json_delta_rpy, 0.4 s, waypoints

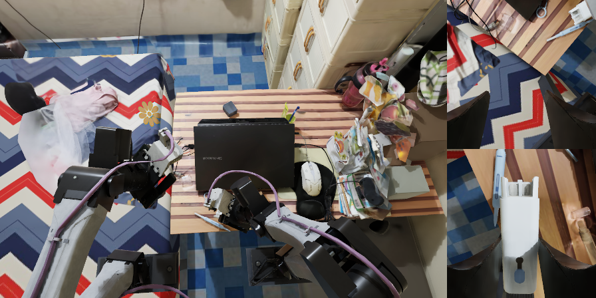R 137 -70 65, 15 50 -85, 93 -36 -5, 38. L 208 139 266, 30 -40 -87, -80 -60 0, 62. Camera 27 -23 921, 38 -3 -93, -5 -100 0

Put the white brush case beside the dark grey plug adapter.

{"right": {"position": {"x": 49.8, "y": -3.8, "z": 66.4}, "rotation": {"roll": 2.3, "pitch": -3.5, "yaw": -11.3}, "grip": 0.00}, "left": {"position": {"x": -15.5, "y": -31.6, "z": -29.7}, "rotation": {"roll": -1.9, "pitch": -1.3, "yaw": -15.2}, "grip": 0.57}}
